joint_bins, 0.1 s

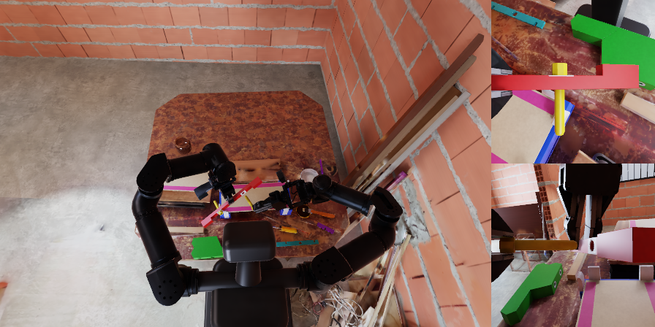R joints -83 -64 99 -112 -163 49 -9, 301 -52 242, -17 90 -41, -4 -42 -91, 17. L joints -111 24 -111 -95 -63 -76 4, 362 69 196, -21 -12 -97, 87 43 -24, 16. Camera -90 4 1328, 49 -1 -87, -4 -100 -1

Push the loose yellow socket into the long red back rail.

128 131 128 132 128 128 129 0 128 128 128 128 128 128 128 0
